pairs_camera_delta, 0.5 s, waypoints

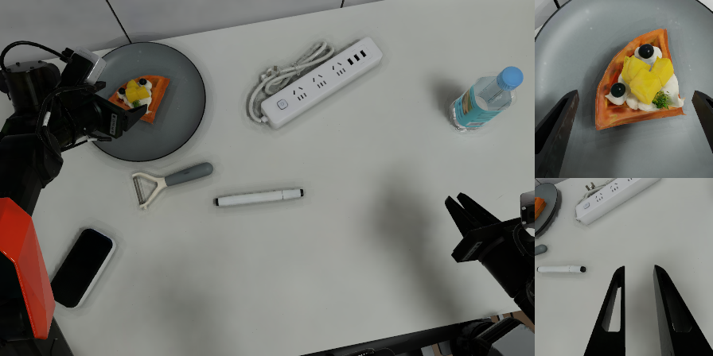R 264 37 679, -42 -69 59, 87 -14 47, 19. L -246 -133 820, 42 -44 79, 87 46 -20, 86. Camera 836, 0 -21 -98

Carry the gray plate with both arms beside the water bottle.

R: position x=-177 y=-82 z=+30 rotation rx=-16.6 ry=-9.9 rz=-0.1 grip=-1 | L: position x=-50 y=+20 z=-8 rotation rx=-9.4 ry=+14.7 rz=-19.9 grip=+1
